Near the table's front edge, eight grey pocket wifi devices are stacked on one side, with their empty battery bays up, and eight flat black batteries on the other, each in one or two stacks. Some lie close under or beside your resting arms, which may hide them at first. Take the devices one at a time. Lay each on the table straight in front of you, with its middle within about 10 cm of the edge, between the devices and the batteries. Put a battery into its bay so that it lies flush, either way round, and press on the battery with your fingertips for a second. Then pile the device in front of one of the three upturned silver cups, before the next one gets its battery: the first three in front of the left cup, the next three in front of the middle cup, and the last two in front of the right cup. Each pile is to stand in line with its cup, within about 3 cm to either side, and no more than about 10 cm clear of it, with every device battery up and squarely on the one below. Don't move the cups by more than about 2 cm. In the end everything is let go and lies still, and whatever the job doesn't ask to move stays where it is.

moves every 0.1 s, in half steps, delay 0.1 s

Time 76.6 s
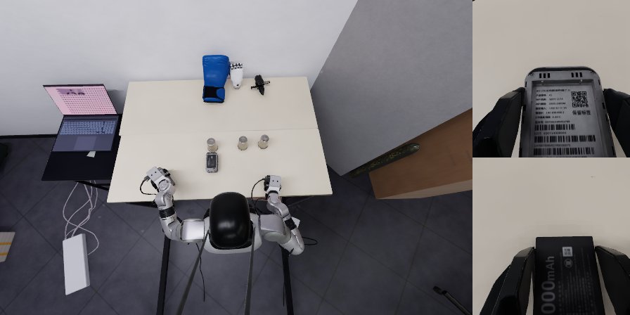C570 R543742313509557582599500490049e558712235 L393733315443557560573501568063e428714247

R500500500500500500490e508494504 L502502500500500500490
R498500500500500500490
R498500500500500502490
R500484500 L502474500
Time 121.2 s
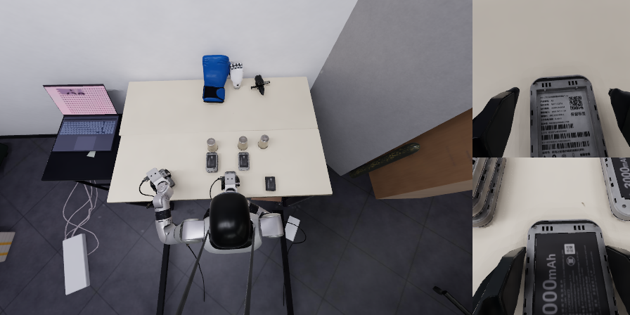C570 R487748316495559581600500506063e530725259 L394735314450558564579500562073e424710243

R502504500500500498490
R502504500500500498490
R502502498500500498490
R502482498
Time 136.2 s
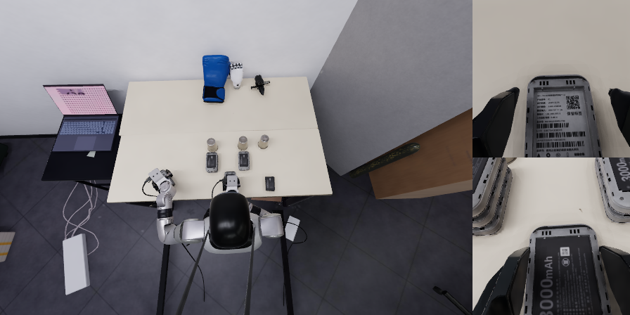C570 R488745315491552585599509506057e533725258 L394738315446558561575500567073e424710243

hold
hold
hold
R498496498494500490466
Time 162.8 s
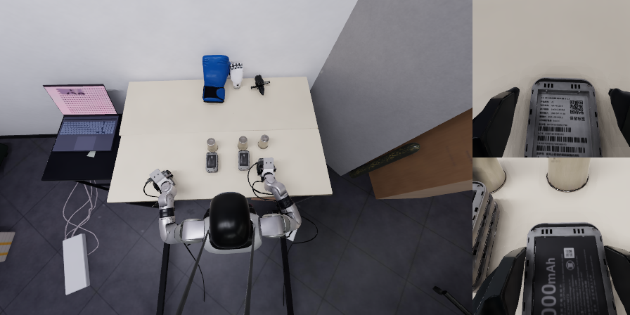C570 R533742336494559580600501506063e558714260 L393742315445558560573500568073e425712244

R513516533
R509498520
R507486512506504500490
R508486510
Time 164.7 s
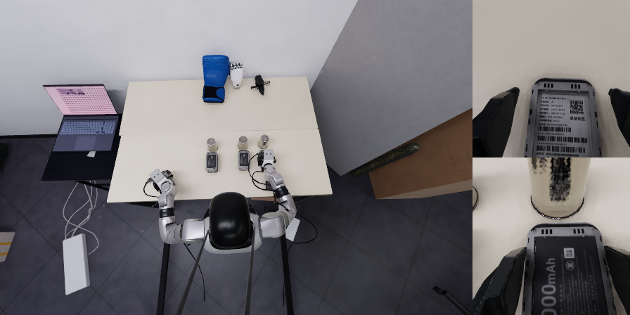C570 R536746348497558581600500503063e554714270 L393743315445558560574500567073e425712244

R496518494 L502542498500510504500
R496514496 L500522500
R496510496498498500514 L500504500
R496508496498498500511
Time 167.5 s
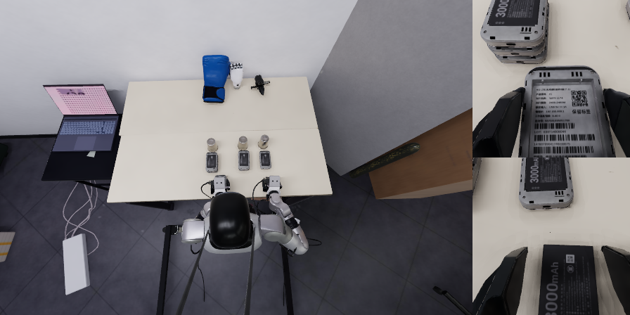C570 R541744313499559581600501501061e561709236 L474741310492558581600502509063e448724244

Re500500500 L516498497e491498514
Re500500500 L516498497e489498514
L560508511
Re502500500 L555508512e535506532
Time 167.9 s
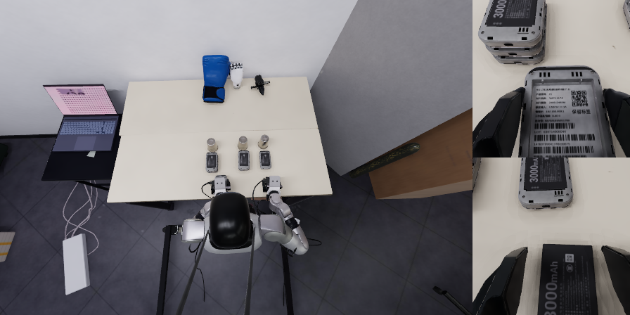C570 R541744312499559581600501500061e561709236 L476741310493558581600501508063e446724246

Re500500500 L536508506e519502525
Re500500500 L496504500500498506490e487496515
Re500500500 Le485496517
L552510512
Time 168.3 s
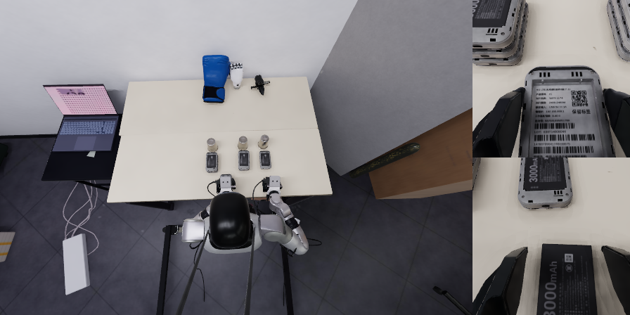C570 R541744312499559581600500501061e561709236 L482742311493558581600501508063e450724251

L545518528
L518526539
L483520529
L489506518
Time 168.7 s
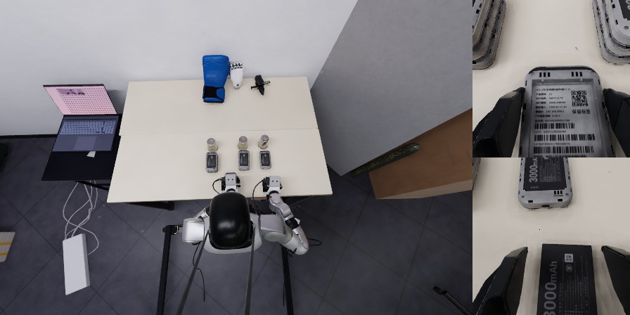C570 R541744312499559581600500501061e561709236 L487746315494559580600501507063e453724255

L496496508
L496494506
L496494506
L496494506
L498496504
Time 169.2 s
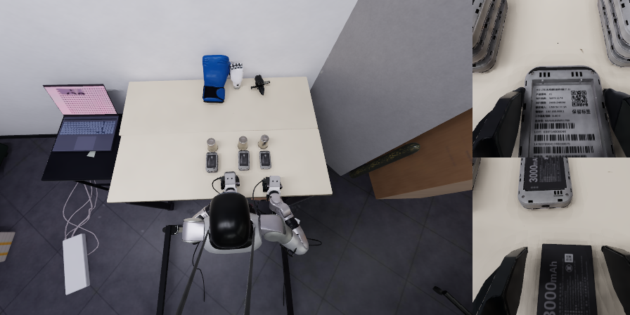C570 R541744312499559581600500501061e561709236 L487746316494559581600501507063e453724256

hold
hold
hold
hold
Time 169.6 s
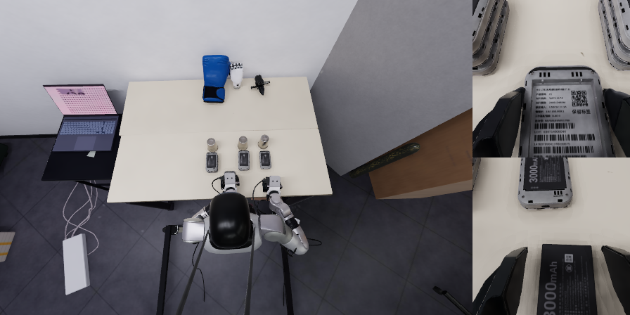C570 R541744312499559581600500501061e561709236 L487746317493558581600501508063e453724256

R504520500502506498500 L500510500
R506540498504514498500 L500518502502500500490
R508536498504512496500 L500516502
R504520498 L500510500
R502506500 L500504498500500500514
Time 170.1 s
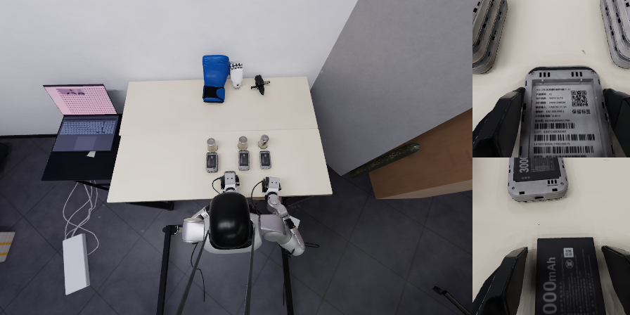C570 R542748312504557582600500494061e558712235 L487748317493557582600501508063e452724256

L498504496500500500511
L500502496500500500507
R500502498 L500502498
R500500500498500500476 L500480498
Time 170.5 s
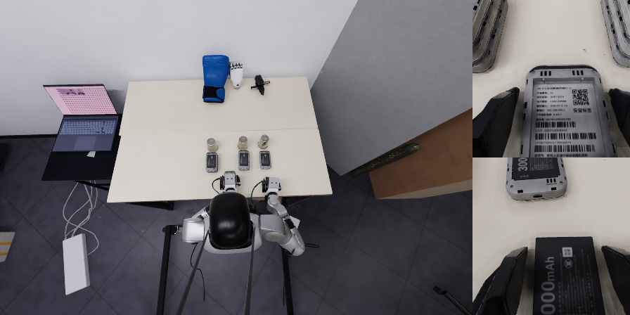C570 R542749312505557582600499494061e558712234 L486748317493557582600501508073e452724255

R500500500498500500476 L500462498
R500500500498500502487 L459446482498502498500e481500479
R500500500500500500490 L417442466498506498500e448496458
R500482500500500500490 L381434479500512500500
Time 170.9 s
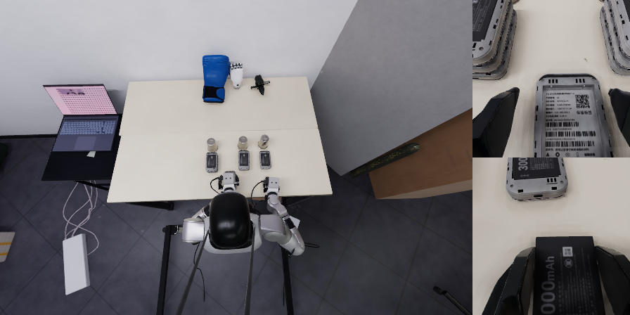C570 R542749312505557582600499495048e558712235 L482742315493557582600501508073e450723255

R500464500500500500490 L374424502502516498500
R450464508 L378438535500520496500
R401476518 L379458555498518494500
R359480518500492504490 L408490542498512494500
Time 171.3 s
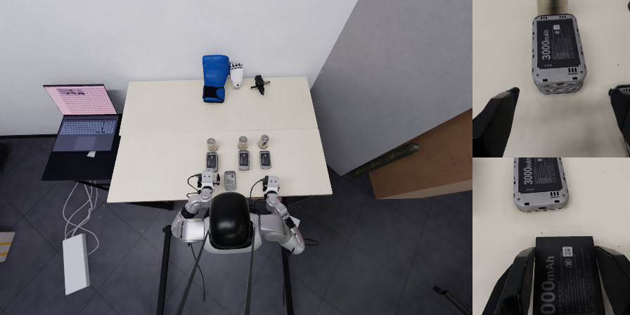C570 R538744314506557582600499493048e557713237 L459732317500558582600503498073e432717250

R352478507498488504490 L433512517500506494500
R348472499498484506490 L464512504
R346470497498482506490 L474500507
R350494487498480506490 L486494507
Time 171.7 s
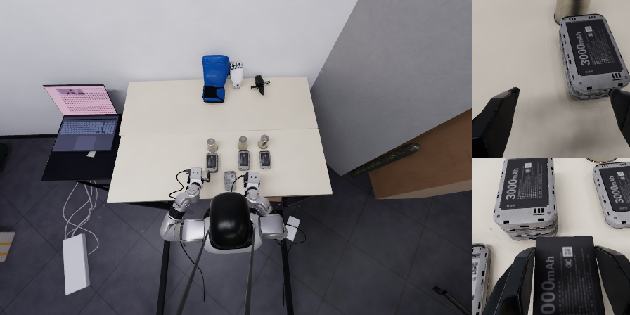C570 R512738317498556583600505499048e543723249 L450734319507559580600499492073e425711247

R405508484498486500490e451508518 L486496505e498498500
R457512486498492498490e490500510 L486496503e498498502
R484500497e507498514 L486496503e498498502
R486498497e511498517 L492498502e500500502
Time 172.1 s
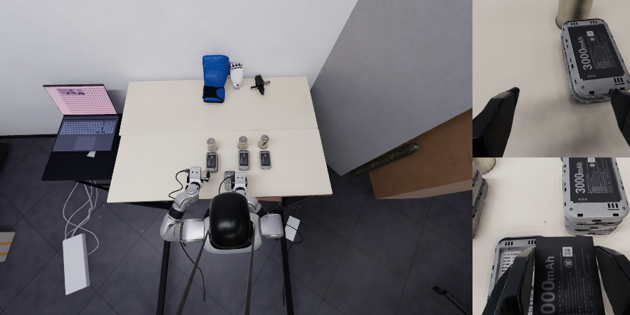C570 R498739316493556582600505505048e534725253 L449733320506558581600499493073e425711247

R435508487500492506490 L496500500
R436508489500492506490e475502513 Le500500502
R458506494e489500516 Le500500502
R492500500e511498519 Le500500502
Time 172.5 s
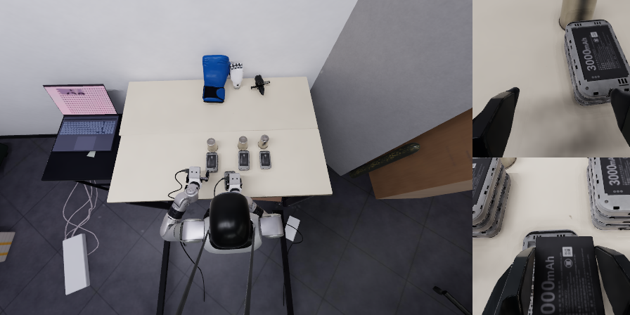C570 R491740314489557582599508507048e532725255 L449733320505558581600500493073e425711247

R478510491
R478512491e498500506 Le500500502
R484508493e502498510 Le500500502
R480512493
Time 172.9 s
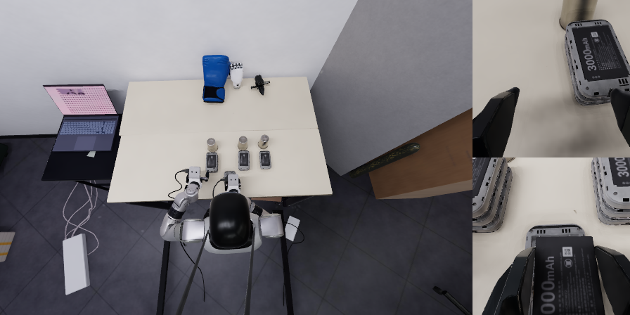C570 R489742313489557582599507508048e533725257 L449733320505558581600500494073e425711247

R482510493
R484506493
R494498500
R494498500
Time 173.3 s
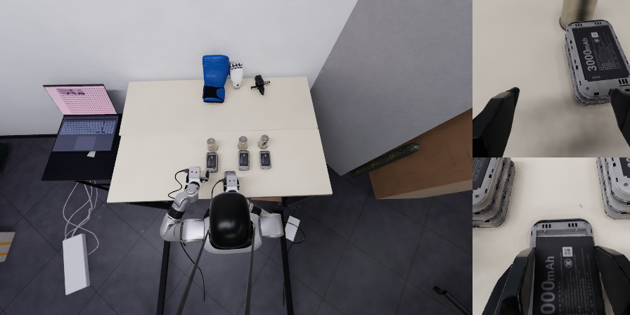C570 R488743313490557582599507508048e532725257 L449733320505558581600500494073e425711247

R494498500
R494496500
R496496500
hold
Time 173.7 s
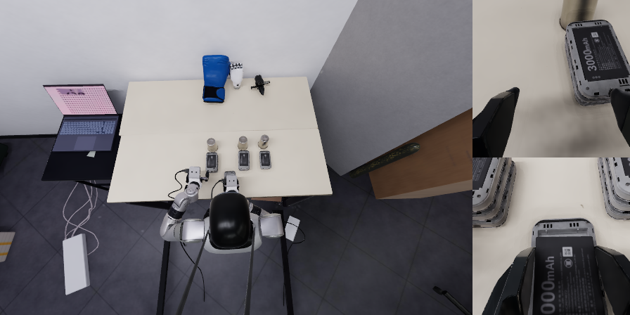C570 R487743313489557582599507508048e532725257 L449733320505558581600500494073e425711247

hold
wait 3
R495500520504504500490
R488500538508508500490
R493504530506506500490
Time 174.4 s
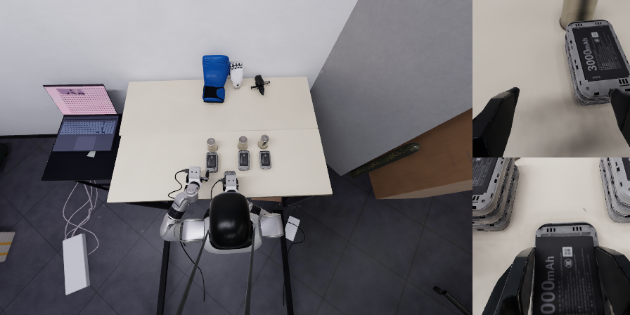C570 R486742314489555583599508508048e532725258 L448733320505558581600500494073e425711247

R503506514
R510506500
R512508495
R512508493
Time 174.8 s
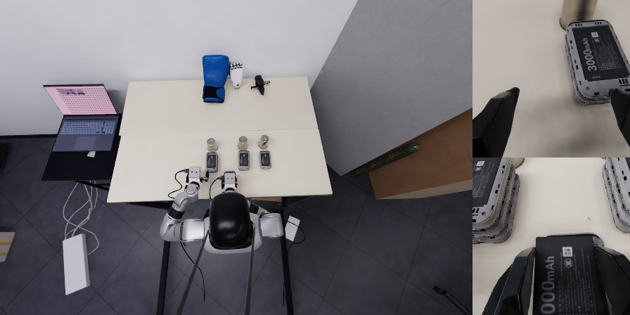C570 R486743316491554584600507506048e530725259 L448733320505558581600500494073e425711247

R504502494e506500492 Le500500502
R504502494
R506504492
R508504490
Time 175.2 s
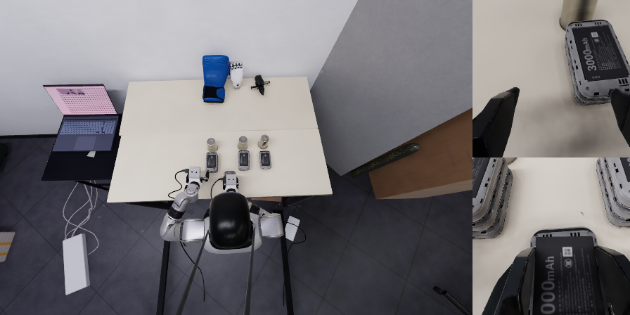C570 R487744315492554584600507505048e531725258 L449733320505558581600500494073e425711247

R506502494
hold
R500500500500500500514
R500500500500500500508
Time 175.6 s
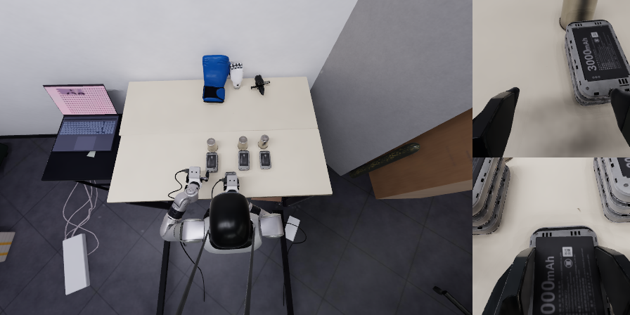C570 R488745315492554584600507505050e532725257 L449733320505558581600500494073e425711247

hold
hold
hold
hold
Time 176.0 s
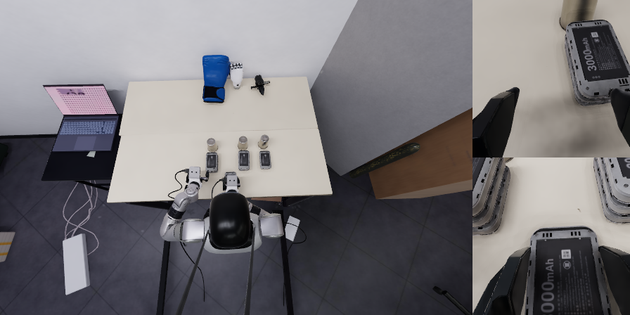C570 R488745315492554584600508505056e532725257 L449733320505558581600500494073e425711247

hold
R500500498500500500466e504500502 Le500500502
R500498494494500490466
R498498496494500490480e491498514 Le500500502
R496496492489498483500
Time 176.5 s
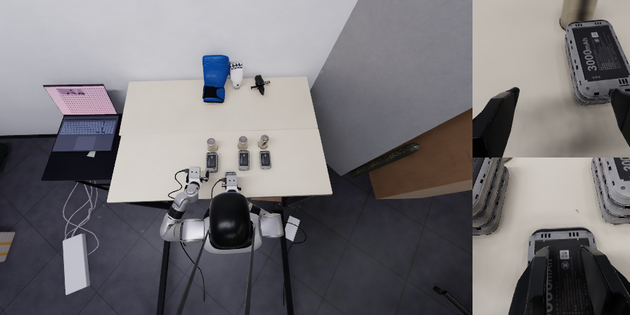C570 R488744314493554584600505505025e532725258 L449733320505558581600500494073e425711247

R498504492491500488500
R498508494492500492500
R504516500
R504522500
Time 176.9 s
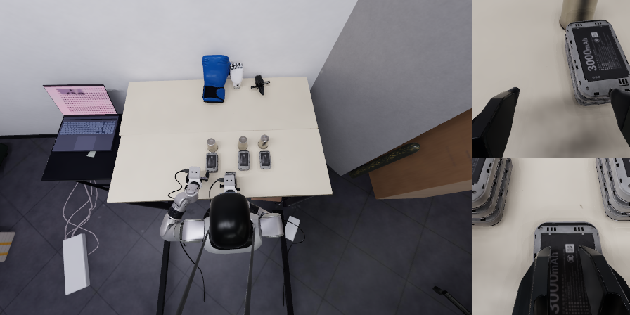C570 R487744313496558581600499506023e530725259 L449733320505558581600500494073e425711247

R502518502
R502516500
R504516498
R504516496
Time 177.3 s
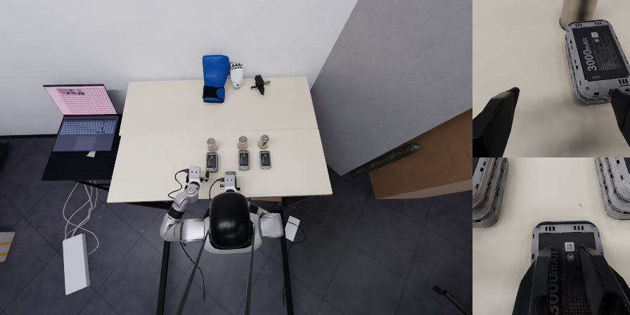C570 R487745314496557582600500504023e530725259 L449733320505558581600500494073e425711247

R504516496
R504516496
R504514494
R504514494
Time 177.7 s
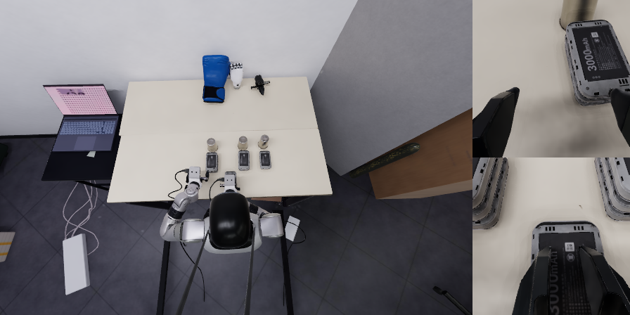C570 R487745314496557582600501504023e530725260 L449733320505558581600500494073e425711247

R506514494
R506514496
R506514496
R506514494
R504514494
R504514494
R506514494
R506514494
R506514494
R506514496
R506514496
R506514494
R504502504
R503488516
R503490514496500498540
R502494508498502500540
R502500502500502500536
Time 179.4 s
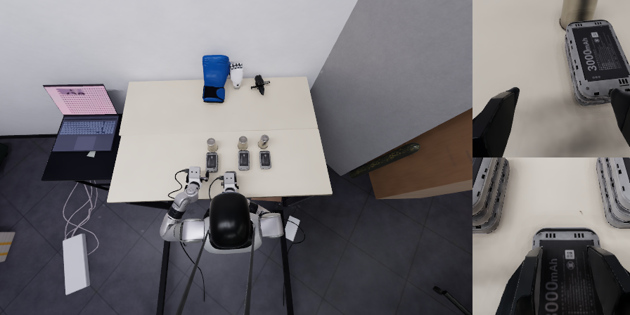C570 R487744316496558581600499506046e529724261 L449733320505558581600500494073e425711247

R502500500500500500517
R502502502500500500507
hold
hold
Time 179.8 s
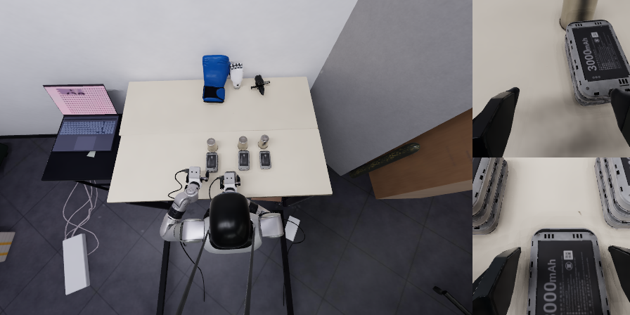C570 R487744316497558581600499505073e529724261 L449733320505558581600500494073e425711247

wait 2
R502516500
R500532500
R502526500e499504482
R500514500e497502486
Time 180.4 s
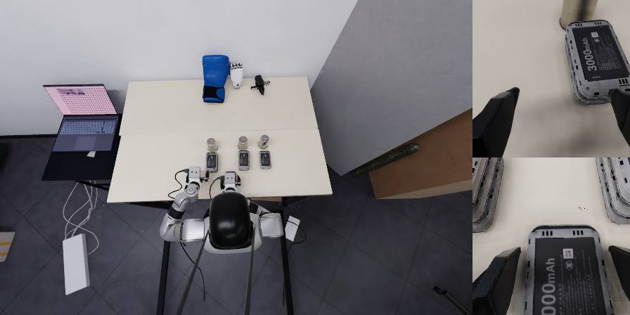C570 R487747316497559581600499505073e530725261 L449733320505558581600500494073e425711247

R500502500502500500479
R502500502502500500479
R500498500500500500489
R500500500500500500490
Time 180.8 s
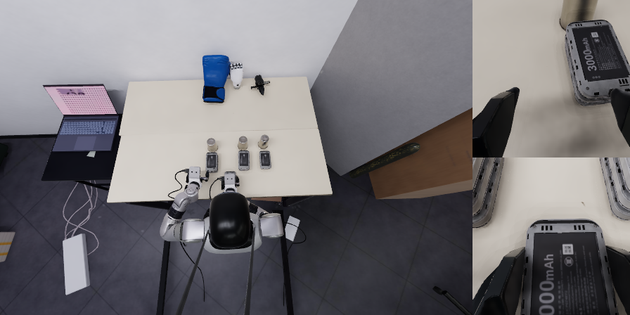C570 R487748316496558581600500505063e529725259 L449733320505558581600500494073e425711247

R500500500500500500490
R500500500500500500490
R500480500
R500458500
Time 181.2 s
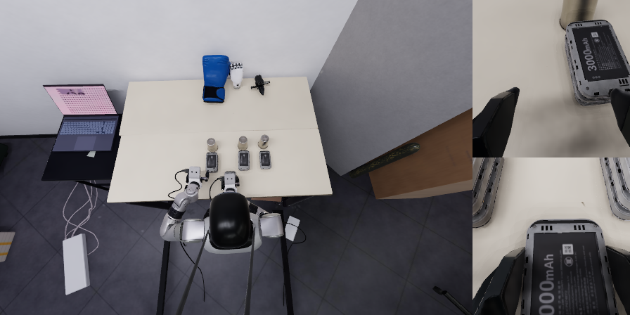C570 R487748316496559581600499505063e530725259 L449733320505558581600500494073e425711247

R539454482
R578462465
R618466465
R623456479502498506490e599478444
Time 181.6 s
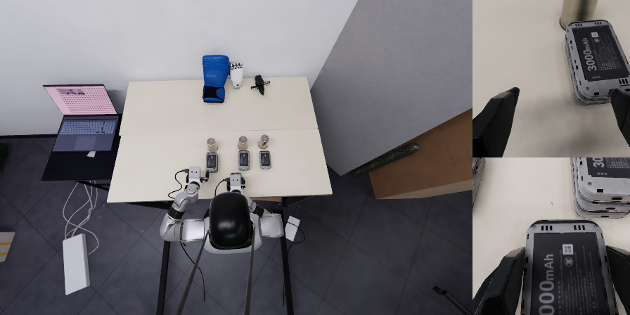C570 R498743312498559580600497504063e537724256 L449733320505558581600500494073e425711247

R630454504504498506490e602462455
R633452522504498506490
R630464556506500502490
R617476579504502506490
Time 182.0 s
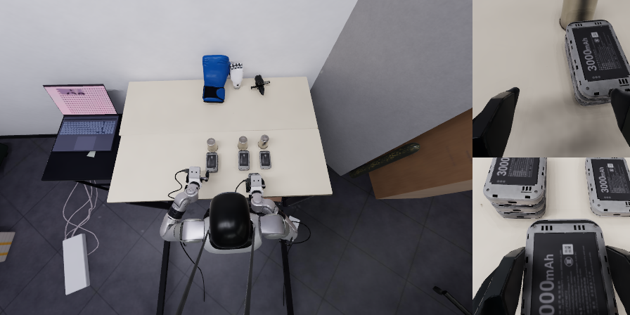C570 R522738312497560580600497506063e555718249 L449733320505558581600500494073e425711247

R583504614504504506490
R556526633502506504490
R529532609500506502490
R527534571496506498490
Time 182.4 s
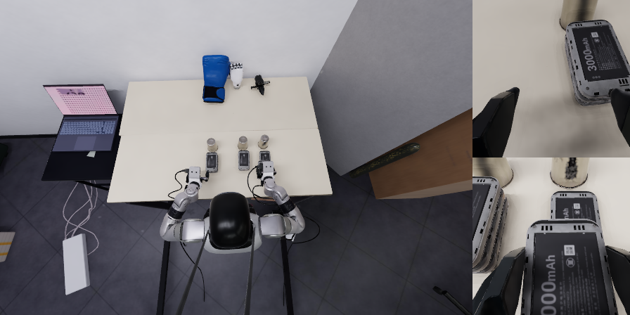C570 R533739331494558581600501506063e561713257 L449733320505558581600500494073e425711247

R519522533
R515504519
R510494510
R510490510
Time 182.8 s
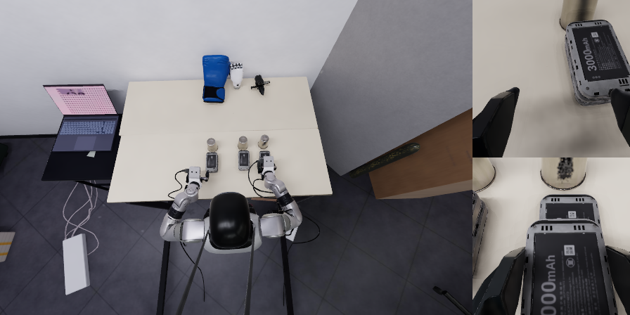C570 R534744336496561579600500505063e559713262 L449733320505558581600500494073e425711247

R510490508
R510488508
R508490508
R508492506
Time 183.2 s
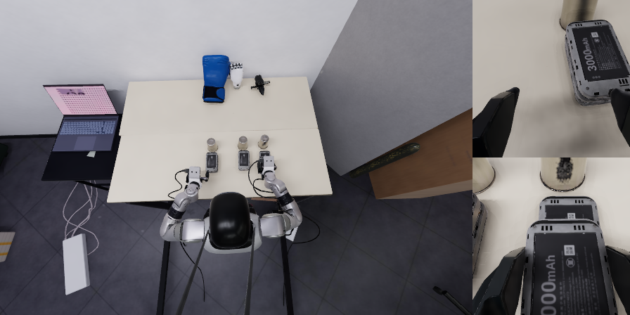C570 R535743337496560580600500505063e559713263 L449733320505558581600500494073e425711247

R506496504
hold
hold
hold
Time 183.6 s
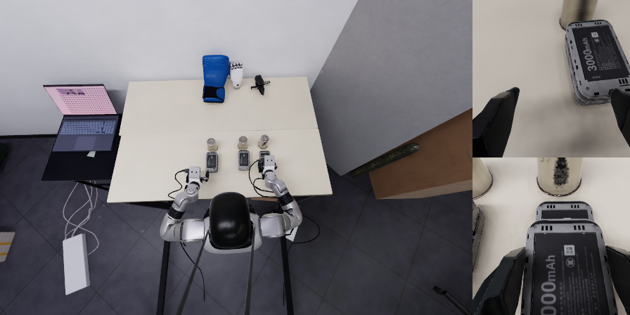C570 R535743338496560580600500504063e559713264 L449733320505558581600500494073e425711247

hold
R502500542
R504504584498502498490
R505514562496502496490
R505530514492502498490
R503528488494500498490
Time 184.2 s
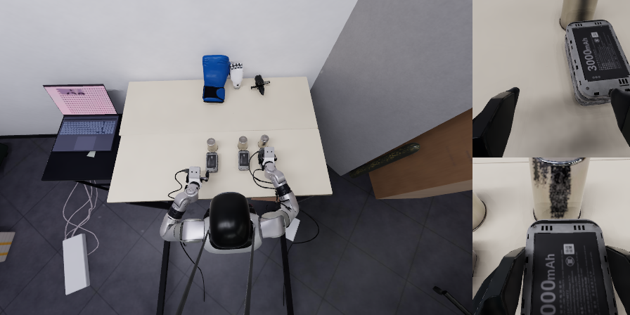C570 R536742348498559581600499503063e556712272 L449733320505558581600500494073e425711247

R496518492
R494512494
R494508496
R494504498500498500514
